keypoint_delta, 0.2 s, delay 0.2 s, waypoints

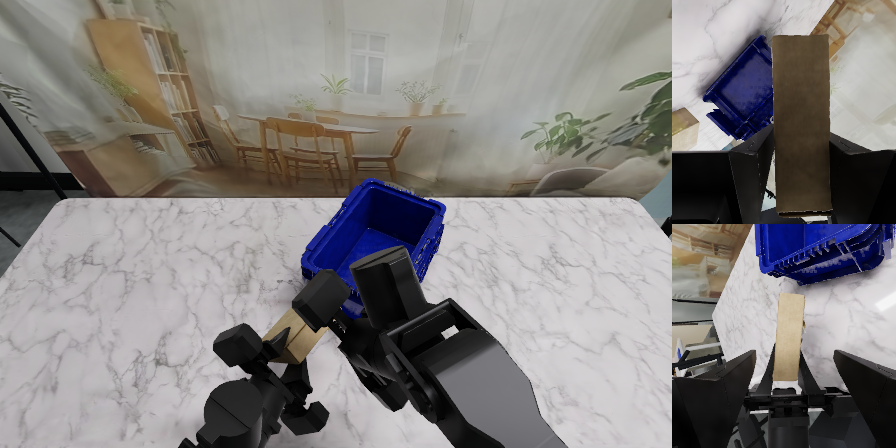R -3 473 241, -45 73 50, 63 66 -40, 72. L -64 534 260, 29 26 92, -59 -71 39, 28. Camera 707, 0 73 69, 100 0 0

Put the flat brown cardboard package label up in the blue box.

R499499500501503499502502498 L505501503499502499495489505
